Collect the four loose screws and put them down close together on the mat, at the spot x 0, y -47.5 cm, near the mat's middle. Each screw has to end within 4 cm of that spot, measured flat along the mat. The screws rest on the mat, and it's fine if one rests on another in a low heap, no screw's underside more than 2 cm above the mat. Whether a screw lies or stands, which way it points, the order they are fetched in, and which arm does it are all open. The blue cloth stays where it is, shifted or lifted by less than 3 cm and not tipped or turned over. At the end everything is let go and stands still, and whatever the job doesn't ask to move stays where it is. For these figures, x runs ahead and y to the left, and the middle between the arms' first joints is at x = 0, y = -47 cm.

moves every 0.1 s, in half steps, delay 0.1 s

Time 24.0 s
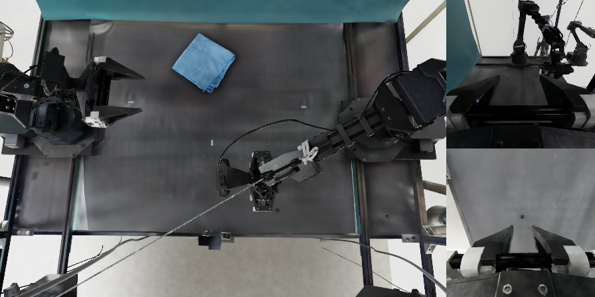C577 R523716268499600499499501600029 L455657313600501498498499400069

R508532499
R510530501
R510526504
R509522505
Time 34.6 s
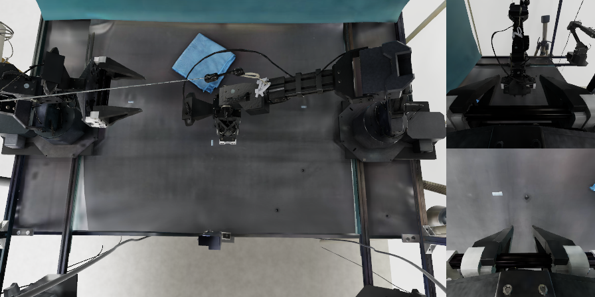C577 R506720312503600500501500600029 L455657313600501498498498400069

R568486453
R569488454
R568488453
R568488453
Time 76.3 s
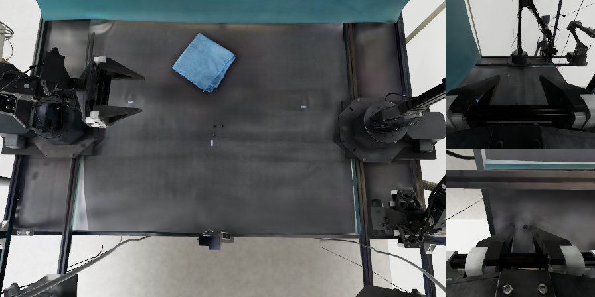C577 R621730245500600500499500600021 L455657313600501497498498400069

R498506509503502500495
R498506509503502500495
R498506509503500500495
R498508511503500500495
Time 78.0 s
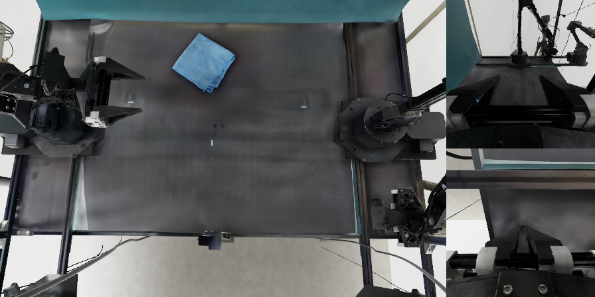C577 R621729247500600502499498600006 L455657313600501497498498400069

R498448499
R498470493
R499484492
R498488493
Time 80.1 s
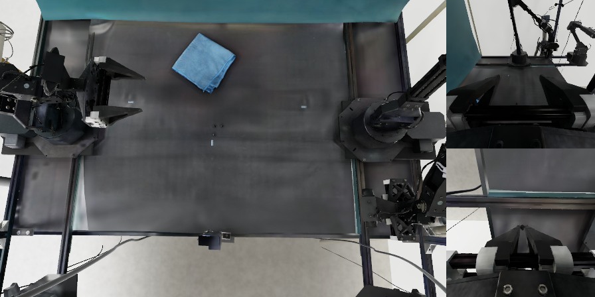C577 R606716253500600499498501600006 L455657313600501497498498400069

R431510552
R431510552
R433510550
R433510550
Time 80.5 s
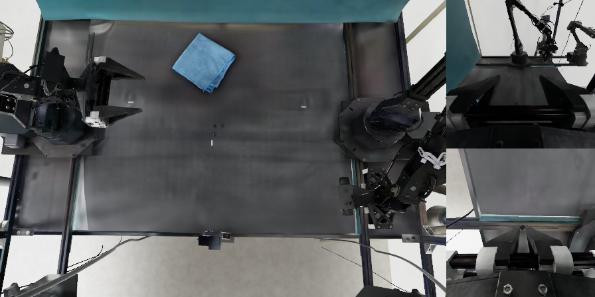C577 R593716260500600499498501600006 L455657313600501497498498400069

R434510549
R437510548
R435508547
R435508547
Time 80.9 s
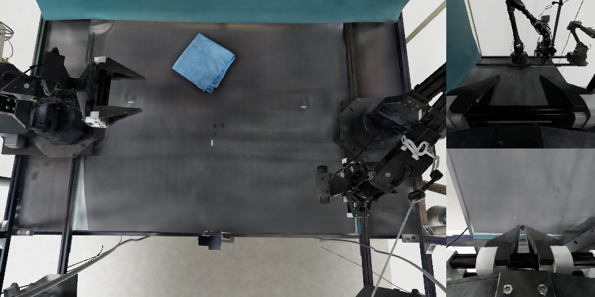C577 R580716267499600500498500600006 L455657313600501497498498400069

R435510544
R431508540
R431506540
R430506537
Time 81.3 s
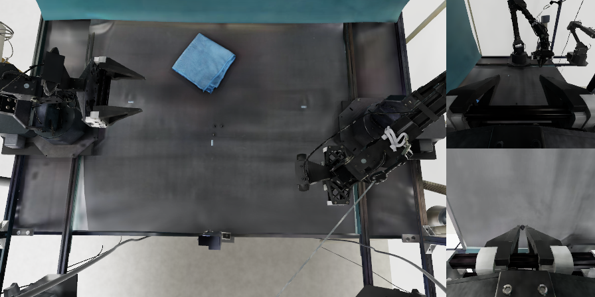C577 R568717274500600500498500600006 L455657313600501497498498400069

R430506537
R428506538
R430506537
R430506537
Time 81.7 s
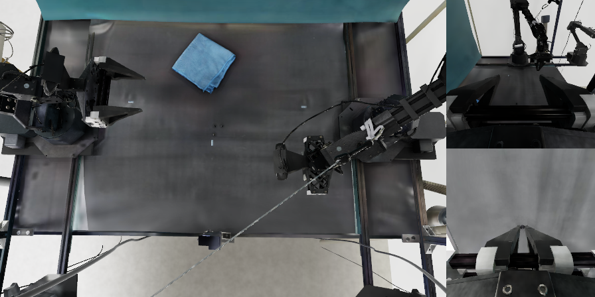C577 R555717281500600501498499600006 L455657313600501497498498400069

R430506537
R430506537
R429504536
R428504538
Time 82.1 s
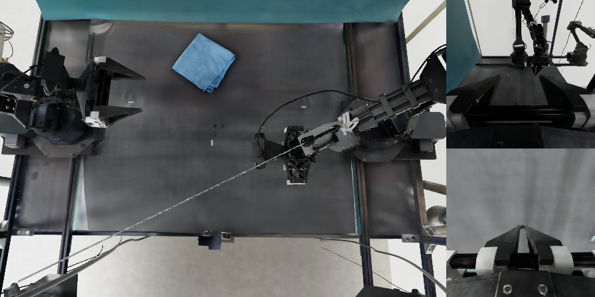C577 R543717287500600501498499600006 L455657313600501497498498400069

R429506536
R430506537
R429506539
R429504536
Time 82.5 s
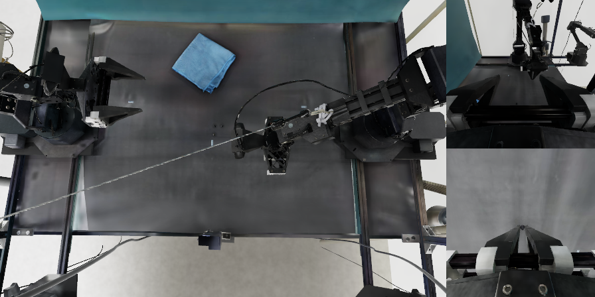C577 R530717294500600501498499600006 L455657313600501497498498400069

R429504536
R428504538
R428502538
R430506537
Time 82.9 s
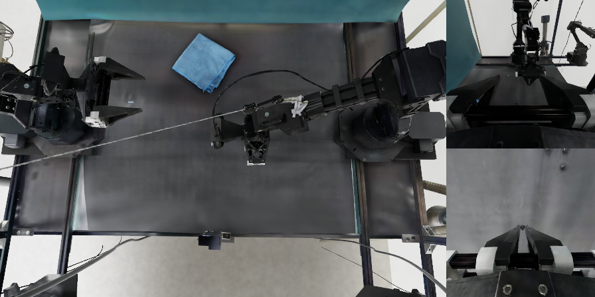C577 R517717301501600501498499600006 L455657313600501497498498400069

R430508537
R430518535
R437522533
R456516523
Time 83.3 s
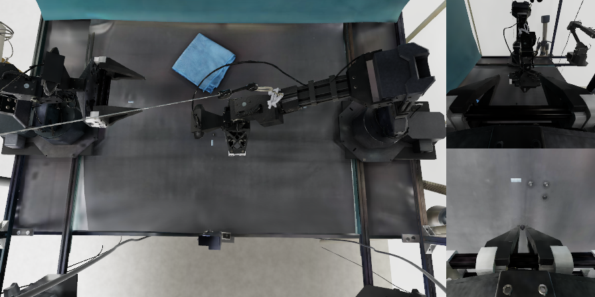C577 R505720307501600501499499600006 L455657313600501497498498400069

R468520515
R474526512
R478526510
R478522510
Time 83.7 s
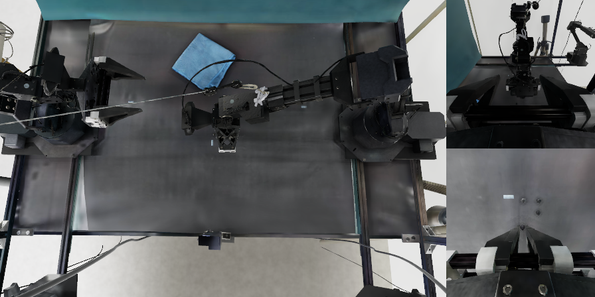C577 R501724309502600501499499600006 L455657313600501497498498400069

R483514507
R489514504
R495514503
R494514500
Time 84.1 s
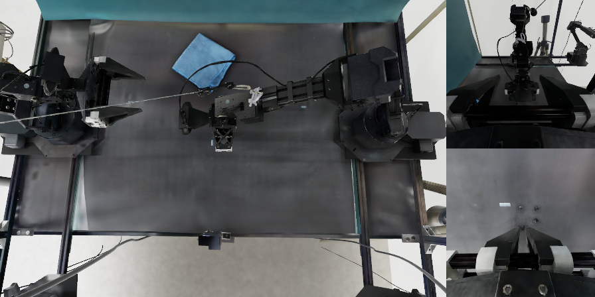C577 R499727310501600501499499600006 L455657313600501497498498400069

R497514500
R499514502
R499508502
R501508498
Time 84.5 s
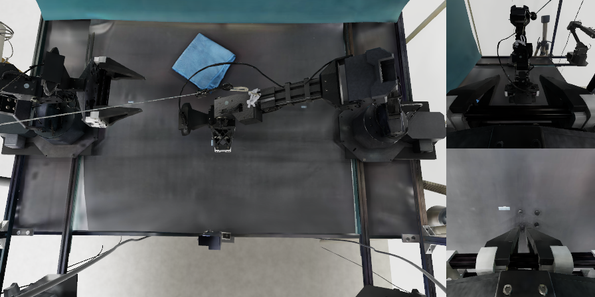C577 R499729310501600501499499600006 L455657313600501497498498400069

R502506501500502500514
R503506500500502500511
R503504500499500502506
R504504501
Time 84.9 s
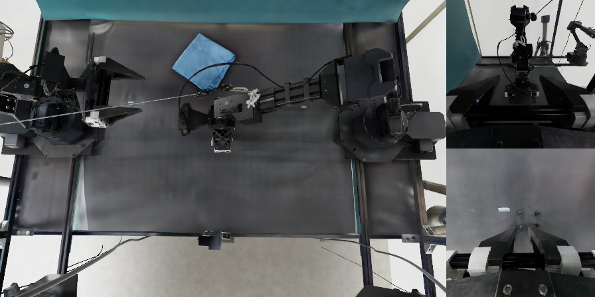C577 R498729310500600501499499600017 L455657313600501497498498400069

R506504500
R507504501
R504502498
hold
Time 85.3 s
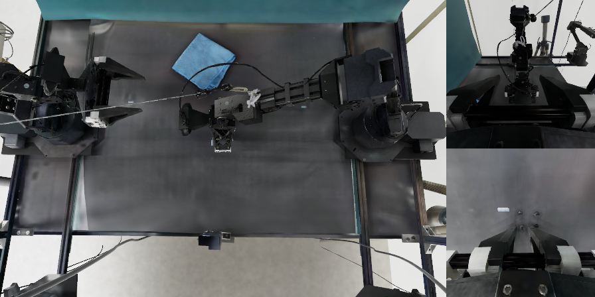C577 R499730310500600500499500600017 L455657313600501497498498400069

hold
hold
R500484500
R501470498
R504436498500500500527
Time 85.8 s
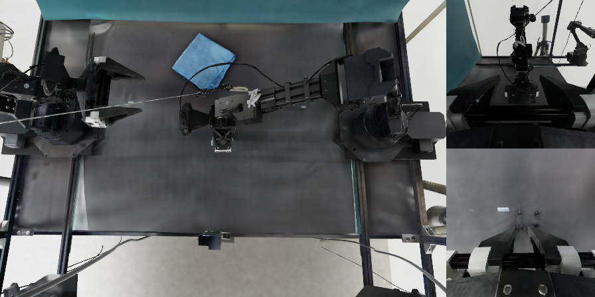C577 R500729310502600500499500600017 L455657313600501497498498400069

R500404500500500503527
R503380500499500504539
R506368500500500506526
R502408501500502506514
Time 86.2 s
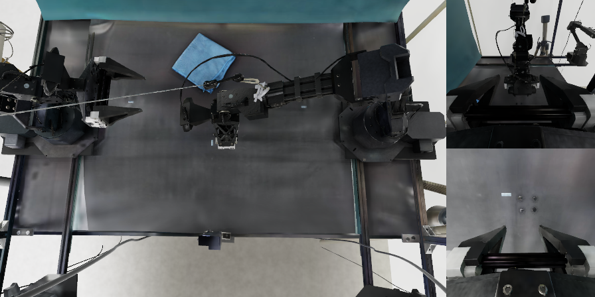C577 R503714310504600500499500600067 L455657313600501497498498400069

R494446500500500506500
R492474501
R489478501500500506500
R489480501500500506500
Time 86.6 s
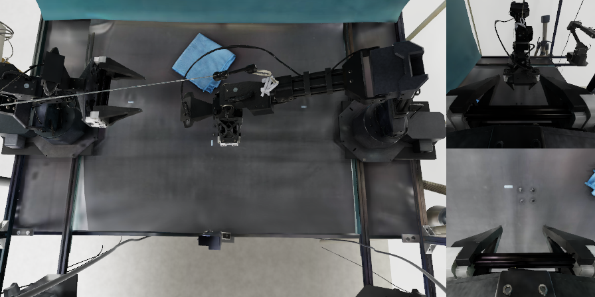C577 R503710310504600500499500600068 L455657313600501497498498400069

R489480501500500506500
R490484499
R494490500
R496494502
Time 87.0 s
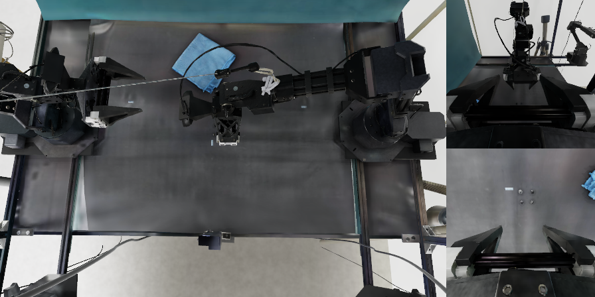C577 R502708310502600500499500600068 L455657313600501497498498400069

hold
hold
hold
hold
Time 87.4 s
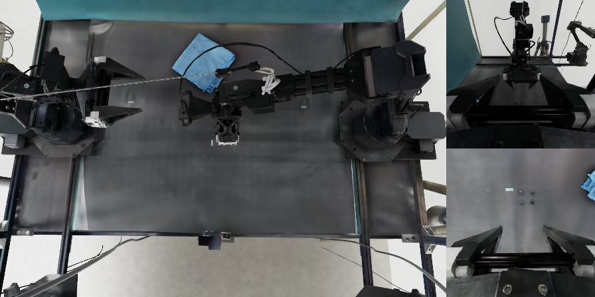C577 R502707310501600500499500600068 L455657313600501497498498400069

hold
hold
hold
hold
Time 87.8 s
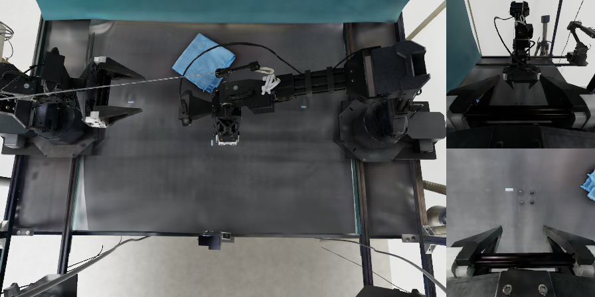C577 R502707310501600500499500600068 L455657313600501497498498400069

hold
hold
hold
hold
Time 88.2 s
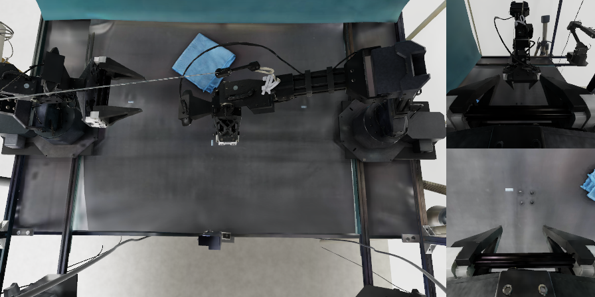C577 R502707310501600500499500600068 L455657313600501497498498400069

hold
hold
hold
hold
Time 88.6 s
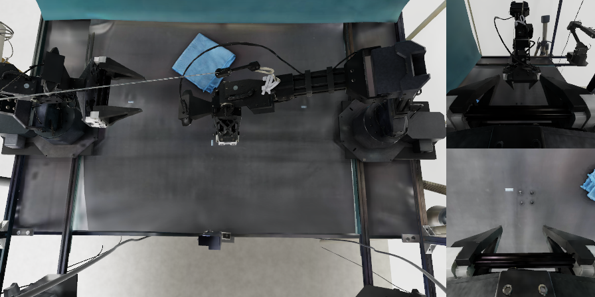C577 R502707310501600500499500600068 L455657313600501497498498400069

done
